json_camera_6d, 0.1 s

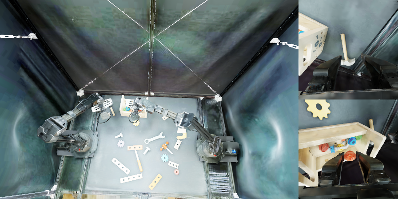R -134 52 1239, -40 20 90, -91 -23 -35, 31. L -330 71 1235, 4 37 93, -91 39 -12, 52. Camera 1246, 2 -44 -90
{"right": {"position": [-0.134, 0.052, 1.239], "rotation": [-0.134, 0.954, -0.268, -0.908, -0.226, -0.353], "gripper": 0.031}, "left": {"position": [-0.330, 0.071, 1.235], "rotation": [0.411, 0.843, -0.348, -0.911, 0.395, -0.119], "gripper": 0.052}}

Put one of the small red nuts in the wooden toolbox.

{"right": {"position": [-0.133, 0.046, 1.235], "rotation": [-0.143, 0.954, -0.264, -0.905, -0.234, -0.356], "gripper": 0.000}, "left": {"position": [-0.330, 0.071, 1.235], "rotation": [0.411, 0.843, -0.348, -0.911, 0.395, -0.119], "gripper": 0.052}}
